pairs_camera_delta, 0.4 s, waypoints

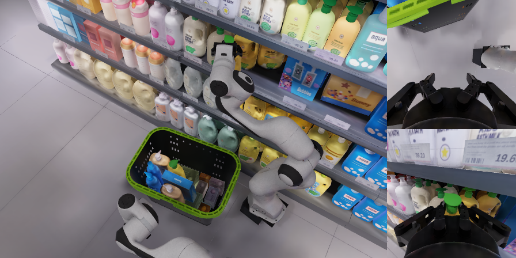R 155 -374 1435, 18 -69 70, 98 9 -17, 31. L -253 473 1541, 3 59 81, 74 54 -41, 85. Camera 1991, 0 -55 -83

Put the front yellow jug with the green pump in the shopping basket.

R: position x=-26 y=+42 z=-65 rotation rx=+0.4 ry=-1.8 rz=-0.7 grip=-14
